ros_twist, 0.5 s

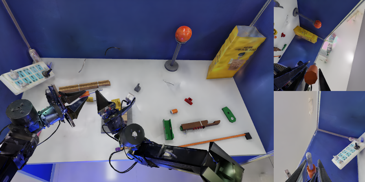R 332 75 314, 82 51 26, 33 -4 -94, 17. L 327 123 314, 65 -75 -10, 40 23 89, 16. Camera -2 9 853, 54 -10 -84, -6 -99 8

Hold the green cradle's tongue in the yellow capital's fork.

right_twist: {linear: {x: -0.110, y: -0.182, z: 0.020}, angular: {x: -0.89, y: -0.02, z: 0.10}}
right_gripper: {position: 0.018}
left_twist: {linear: {x: 0.055, y: -0.005, z: -0.186}, angular: {x: 0.10, y: 0.43, z: -0.09}}
left_gripper: {position: 0.002}
